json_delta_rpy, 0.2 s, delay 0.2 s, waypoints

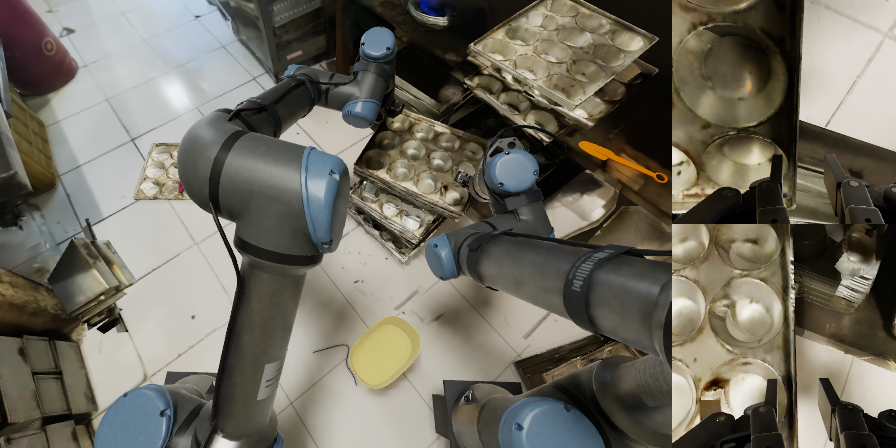R 525 -344 315, 44 -23 -87, -47 -88 -1, 29. L 799 -107 304, 32 -14 -94, 45 89 2, 30. Camera 76 1 1007, 44 2 -90, 3 -100 -1

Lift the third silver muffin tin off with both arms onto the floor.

{"right": {"position": {"x": 4.1, "y": -2.5, "z": -9.2}}, "left": {"position": {"x": 2.2, "y": -2.0, "z": -9.3}, "rotation": {"roll": 0.0, "pitch": 0.1, "yaw": -0.1}}}
